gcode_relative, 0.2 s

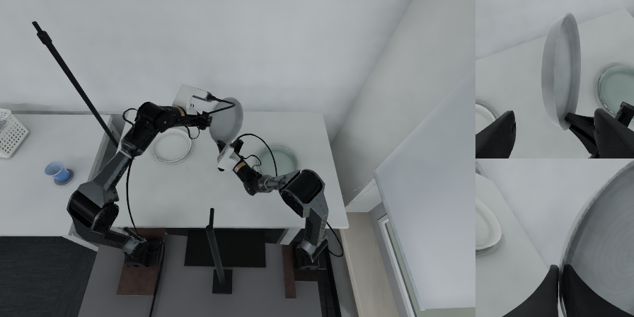R 365 19 174, 81 58 -6, 44 -53 72, 2. L 354 76 343, 62 -36 -70, -43 -90 9, 59. Camera -190 -47 964, 53 0 -85, 2 -100 1

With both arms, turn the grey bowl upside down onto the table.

T1 G91 G1 X0.1 Y-0.1 Z0.7 A0.2 B0.0 C0.0 S0.0
T2 G91 G1 X0.0 Y0.0 Z0.0 A0.0 B0.0 C0.0 S57.9
